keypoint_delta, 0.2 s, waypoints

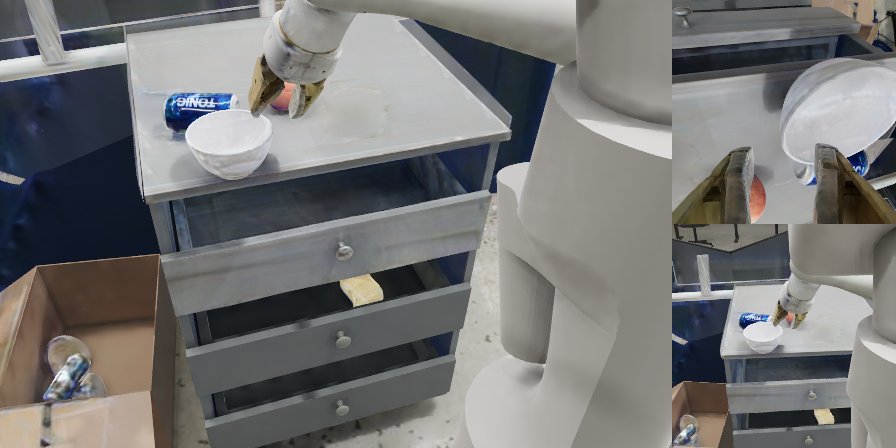R -89 420 757, -35 88 32, -92 -26 -30, 46. Camera 514, 0 64 76, 100 0 0

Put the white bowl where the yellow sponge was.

R491529502497499497505502500
